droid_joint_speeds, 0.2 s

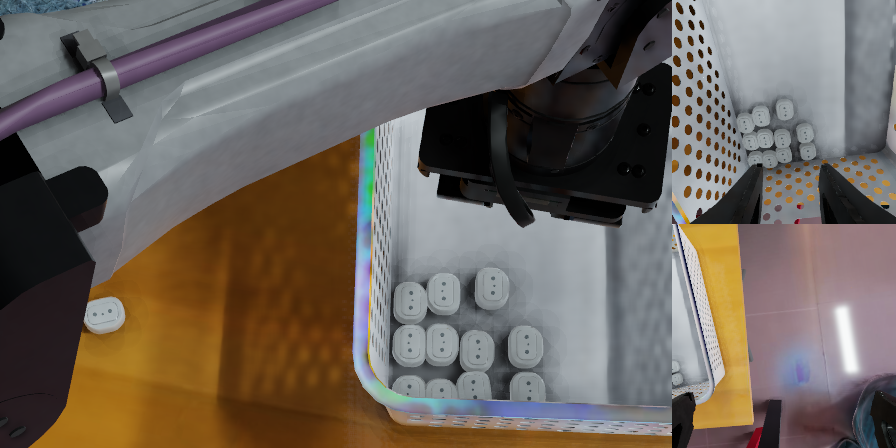R joints -12 75 90 -79 -6 -12, 273 -270 300, 45 1 -89, 2 -100 0, 90. L joints -41 114 98 -73 0 -47, 291 -21 129, 2 -1 -100, 10 -99 1, 28. Camera 25 -6 770, 33 10 -94, 29 -96 0

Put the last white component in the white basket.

[0.00, 0.00, 0.00, 0.00, 0.00, 0.00, 0.00, 0.29, -0.76, -0.90, 0.25, -0.02, 1.46, 0.61]
